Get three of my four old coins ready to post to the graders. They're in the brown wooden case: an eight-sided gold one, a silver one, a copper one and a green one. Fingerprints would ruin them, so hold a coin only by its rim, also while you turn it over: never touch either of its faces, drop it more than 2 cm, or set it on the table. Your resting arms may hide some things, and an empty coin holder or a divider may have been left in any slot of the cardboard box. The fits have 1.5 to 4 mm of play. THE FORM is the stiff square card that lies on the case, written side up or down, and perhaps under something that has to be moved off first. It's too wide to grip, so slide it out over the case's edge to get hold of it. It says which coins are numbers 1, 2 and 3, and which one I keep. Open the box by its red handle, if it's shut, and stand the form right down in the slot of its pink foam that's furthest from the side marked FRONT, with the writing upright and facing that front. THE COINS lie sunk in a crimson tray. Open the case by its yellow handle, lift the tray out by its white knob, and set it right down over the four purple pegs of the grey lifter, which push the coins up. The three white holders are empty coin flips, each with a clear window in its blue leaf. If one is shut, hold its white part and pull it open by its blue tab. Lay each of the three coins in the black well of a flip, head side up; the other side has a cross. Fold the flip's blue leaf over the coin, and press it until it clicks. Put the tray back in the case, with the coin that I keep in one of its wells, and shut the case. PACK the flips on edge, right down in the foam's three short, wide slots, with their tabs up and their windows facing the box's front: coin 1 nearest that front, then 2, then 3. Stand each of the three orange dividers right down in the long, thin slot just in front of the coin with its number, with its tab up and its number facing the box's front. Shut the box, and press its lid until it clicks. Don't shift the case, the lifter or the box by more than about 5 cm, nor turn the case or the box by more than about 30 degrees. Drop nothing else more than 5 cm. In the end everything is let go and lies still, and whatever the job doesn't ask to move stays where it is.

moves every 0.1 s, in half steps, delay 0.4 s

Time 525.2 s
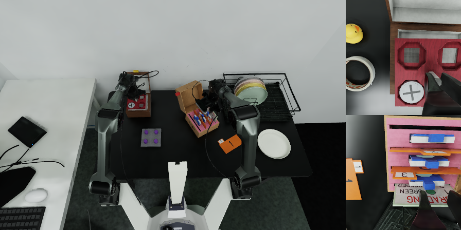C559 R550738397501600501452499588029 L443741422501599517600498503013

L517500509505504491490
L517498507505504491490
L518496502503504494490
L518492500501506494490
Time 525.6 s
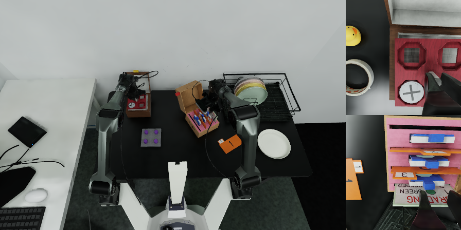C559 R550738397501600501452499588029 L443743423503598518600497503013

L518488500502506496490
L518486500502504496490
L518486500
L516488501
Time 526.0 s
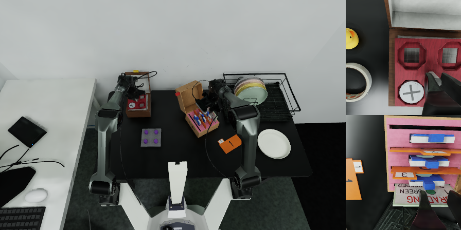C559 R550738397501600501452499588029 L442745424505598519600494503013

L512488501
L508488501
L508490501
L506492501
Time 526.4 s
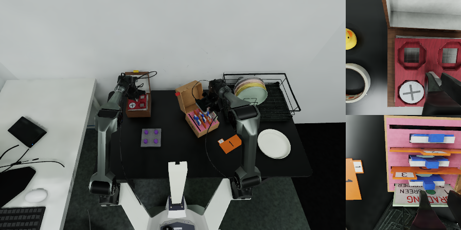C559 R550738397501600501452499588029 L443745424506598519600493503013

L504494500
hold
hold
hold
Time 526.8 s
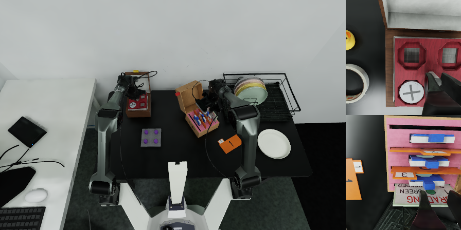C559 R550738397501600501452499588029 L444744424507598520600493502013

hold
L500504500498500500490
L502508500496502500490
L504516498494502499490
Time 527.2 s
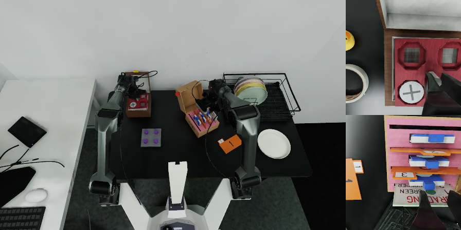C559 R550738397501600501452499588029 L444743424507598520600493502013

L504526496492502499490
L503528494492502499490
L501526494492502499490
L501524494494502499490
L502520496
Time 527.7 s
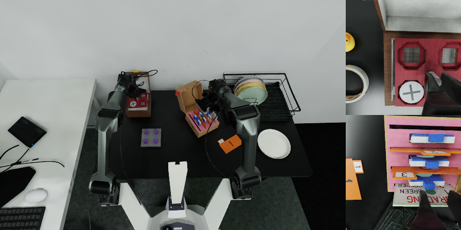C559 R550738397501600501452499588029 L445743424508598519600492501013

L500516496
L498514496
L498514496
L498514496
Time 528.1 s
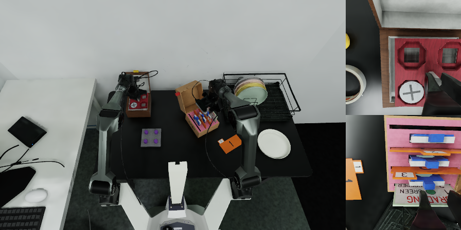C559 R550738397501600501452499588029 L445745424509598517600491500013

L498514496
L498512496
L498508498
L498506498
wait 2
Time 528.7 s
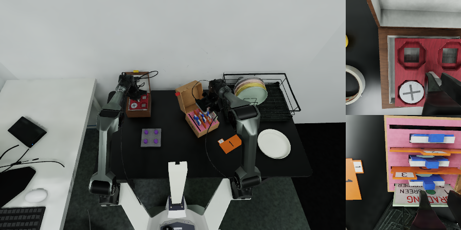C559 R550738397501600501452499588029 L445746423509598516600491500013

hold
L496500502
L492500505502500502490
L491498507504500502490
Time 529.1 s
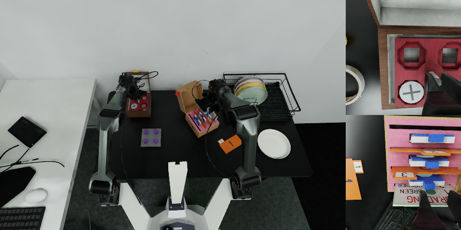C559 R550738397501600501452499588029 L445746423509598516600491500013

L485498509508498501490
L483500510508498503490
L481496512508498503490
L485490509506500503490
L487490509506500501490
L491492507
L495494507504500504490
L495496507503500506490
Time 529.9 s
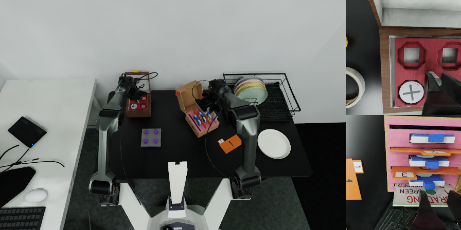C559 R550738397501600501452499588029 L444748424509598517600491500013

L494496505503500508490
L494498505501500508490
L496500504501498508490
L498500504501498508490
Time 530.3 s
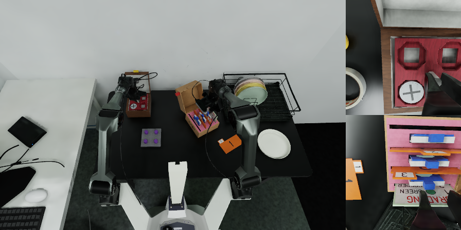C559 R550738397501600501452499588029 L444748424508598518600492500013

L498500504501498508490
L500500502501500508490
L500500502501500508490
L500502500499500508490
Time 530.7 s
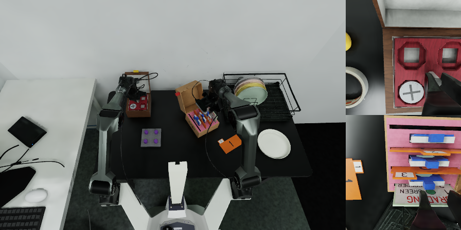C559 R550738397501600501452499588029 L444748424505598518600495500013

L500502500499500506490
L502502500
L502502498
hold
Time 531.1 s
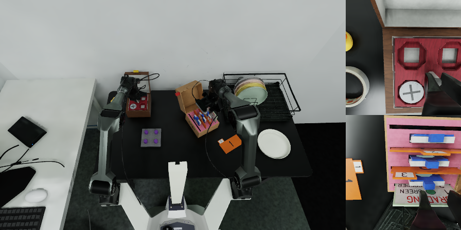C559 R550738397501600501452499588029 L444749424502598517600498499013

hold
hold
hold
hold
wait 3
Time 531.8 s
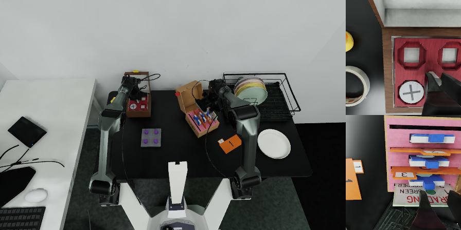C559 R550738397501600501452499588029 L444749424501599517600499499013

hold
L500500500500500500517
L500500500500500500517
L500500500500500500513
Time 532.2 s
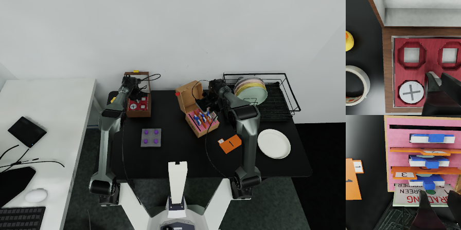C559 R550738397501600501452499588029 L444749424500599517600500500013

hold
hold
hold
hold
hold
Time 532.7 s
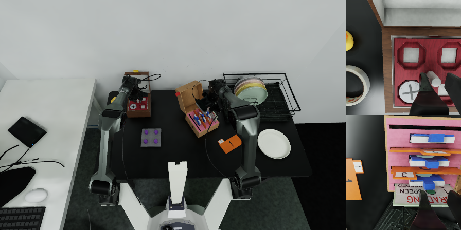C559 R550738397501600501452499588029 L444749424500599517600500500028

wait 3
L500482498
L500464496502500500500
L499436510512498501500
L499414528522498502500
L499398556536498501522
L501392578546500500522
L502386592554500499511
L503382596556498501500
L500390592558498501500
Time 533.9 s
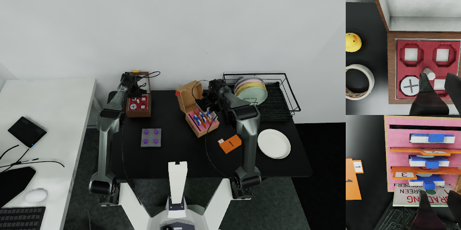C559 R550738397501600501452499588029 L443739426499597524600501501038

L500396586558498501500
L500416570552500499500
L501434556544500500500
L503456534528500499500
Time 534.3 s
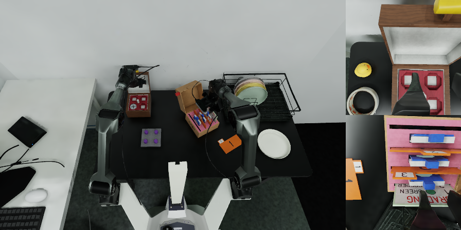C559 R550738397501600501452499588029 L443724440498587549600501501049

L504472518516500499500
L505478510510500499500
L505480506508500499500
L505480506506500499500
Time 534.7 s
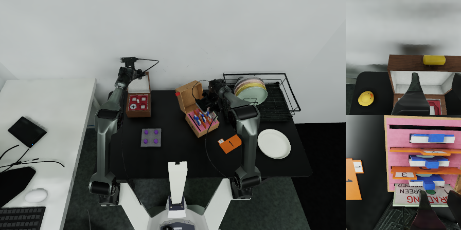C559 R550738397501600501452499588029 L443715449497573568600502502049

L505480506506502497500
L505482506
L505486506
L502490504
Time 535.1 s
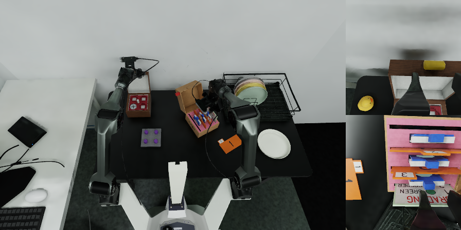C559 R550738397501600501452499588029 L443714450497572569600502503049

L500494502
hold
hold
hold
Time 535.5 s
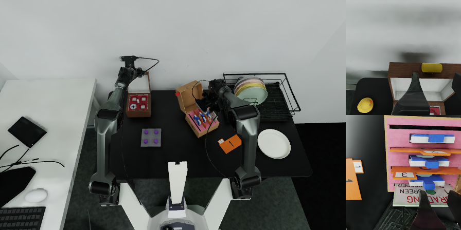C559 R550738397501600501452499588029 L443713450498571570600501502049

hold
hold
L499508506
L499516514
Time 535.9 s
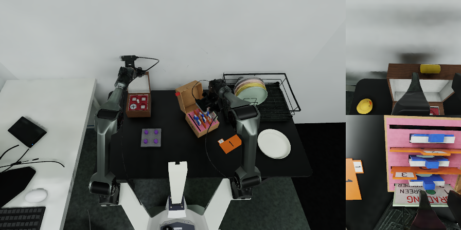C559 R550738397501600501452499588029 L443712450498571571600501502049

L498524518
L497536516
L495540512494498501500
L493536509494498501500
L493532507494498501500
